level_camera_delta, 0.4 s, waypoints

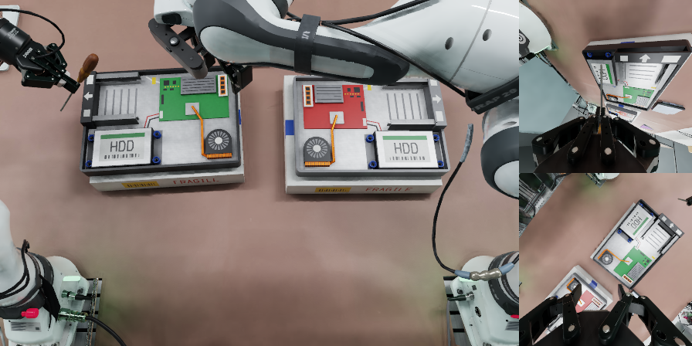R -72 682 461, 0 100 0, -70 0 71, 74. L -414 773 500, 72 61 -32, 14 33 94, 4. Camera 1042, 0 94 35, 100 0 0

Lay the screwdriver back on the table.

R500500500500500500501 L647499457500530454496
